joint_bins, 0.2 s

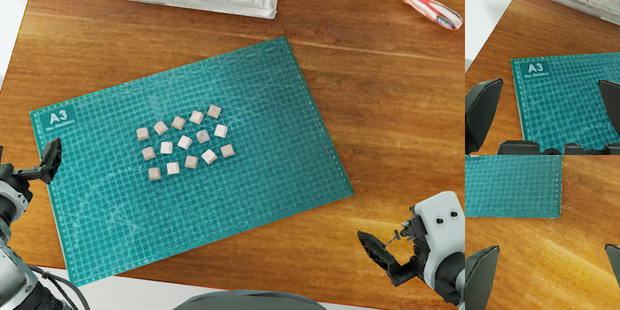R joints -1 -14 -20 -39 -16 64 68, 218 -193 91, 60 40 -69, 40 -90 -17, 82. L joints -26 15 44 -17 13 65 -48, 315 299 115, 86 -4 -51, 7 -97 21, 82. Camera 109 19 753, 30 0 -96, 1 -100 0

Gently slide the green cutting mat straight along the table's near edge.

131 137 139 133 124 125 119 255 111 122 130 160 134 117 151 255
